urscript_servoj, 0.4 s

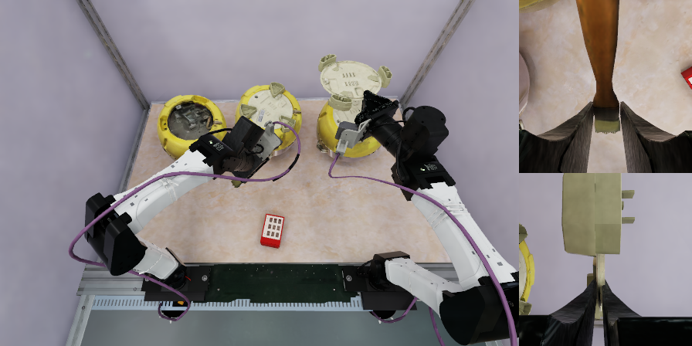R joints 7 61 53 7 -22 -91, 383 -229 378, 87 49 -2, 3 0 100, 4. L joints -43 87 77 -48 -7 12, 284 85 181, 46 -26 -85, -74 -64 -20, 24. Camera -109 19 852, 50 3 -87, 1 -100 -4
servoj([0.1241, 1.0645, 0.9183, 0.1223, -0.3822, -1.5855]) # right
rq_move(244) # right
servoj([-0.7469, 1.5225, 1.3474, -0.8412, -0.1246, 0.2075]) # left
rq_move(186) # left

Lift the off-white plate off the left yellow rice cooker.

rq_move(255) # right
servoj([-0.8457, 1.7877, 1.4645, -0.9765, -0.1299, 0.2260]) # left
rq_move(255) # left
